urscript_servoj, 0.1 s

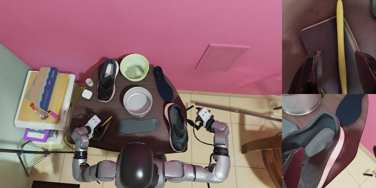R joints 7 -78 -18 2 52 21 59, 270 -276 177, 55 58 -60, 72 -70 -1, 79. L joints 3 51 18 -19 0 46 -66, 235 247 53, 42 -41 -81, -70 -72 0, 38. Camera 51 -5 1140, 33 0 -94, 0 -100 0
servoj([0.1234, -1.3639, -0.3168, 0.0415, 0.9006, 0.3659, 1.0335]) # right
rq_move(1) # right
servoj([0.0510, 0.8985, 0.3107, -0.3288, -0.0079, 0.8018, -1.1505]) # left
rq_move(133) # left

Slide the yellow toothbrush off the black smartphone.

rq_move(2) # right
servoj([0.0643, 0.8815, 0.3056, -0.3334, -0.0024, 0.7984, -1.1328]) # left
rq_move(155) # left
